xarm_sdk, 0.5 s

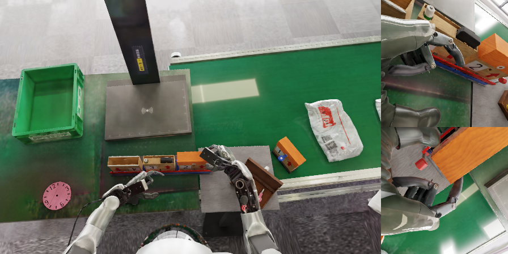R 472 -113 151, 2 71 -71, 100 -2 0, 45, tips 23 108 121, 23 162 124, 2 108 56, -15 114 66, -36 110 60. L 358 107 130, -28 -89 -37, -94 33 -9, 68, tips 22 -102 129, 23 -182 126, 2 -109 60, -15 -115 69, -37 -114 64. Camera 73 -34 1300, 43 -1 -90, -3 -100 -1
right.set_servo_cartesian([472.1, -113.3, 150.5, 179.7, -44.9, 89.0])
right.set_gripper_position(419)
right.move_thumb(22.6, 107.6, 121.2)
right.move_index(22.8, 161.7, 123.9)
right.move_middle(1.8, 107.6, 56.2)
right.move_ring(-14.9, 114.3, 65.7)
right.move_little(-36.0, 109.9, 60.4)
left.set_servo_cartesian([358.3, 106.6, 130.2, -166.4, -67.7, -121.9])
left.set_gripper_position(629)
left.move_thumb(21.9, -102.0, 129.5)
left.move_index(22.6, -182.1, 126.0)
left.move_middle(1.7, -109.1, 60.2)
left.move_ring(-14.8, -114.9, 68.7)
left.move_little(-36.9, -114.3, 64.4)

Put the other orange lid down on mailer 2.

right.set_servo_cartesian([471.4, -113.1, 141.2, 179.8, -44.9, 88.9])
right.set_gripper_position(0)
right.move_thumb(22.6, 107.3, 121.4)
right.move_index(22.8, 161.3, 123.9)
left.set_servo_cartesian([358.4, 106.8, 130.2, -166.5, -67.7, -121.8])
left.set_gripper_position(665)
left.move_thumb(21.9, -102.2, 129.4)
left.move_index(22.6, -181.5, 126.2)
left.move_middle(1.7, -109.1, 60.1)
